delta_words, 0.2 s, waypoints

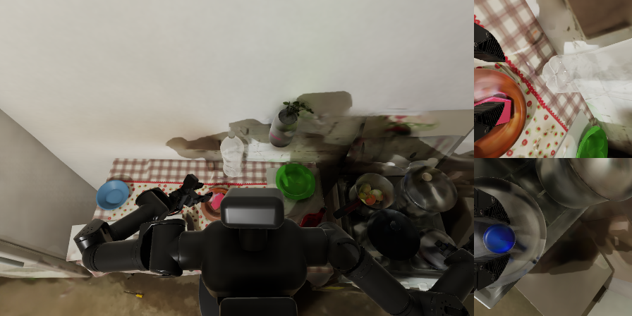R 870 1236 247, 38 84 38, 69 0 -72, 40. L -161 1279 534, 50 69 52, 72 0 -69, 55. Camera 1399, -1 87 49, 100 1 0

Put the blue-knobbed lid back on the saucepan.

R right 5 up 39 away 3 tipright 1 close 40 L right 0 tipaway 0 open 1
